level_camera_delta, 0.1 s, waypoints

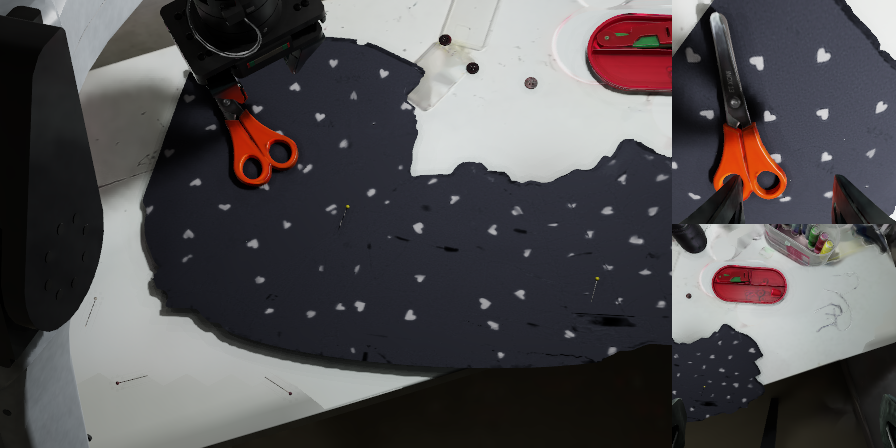R 282 397 272, 0 88 47, 100 0 0, 98. L -119 637 392, 0 100 3, 88 -1 48, 45. Camera 708, -9 92 38, 100 9 0

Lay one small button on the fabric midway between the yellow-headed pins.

R500500500 L548480512505504505501
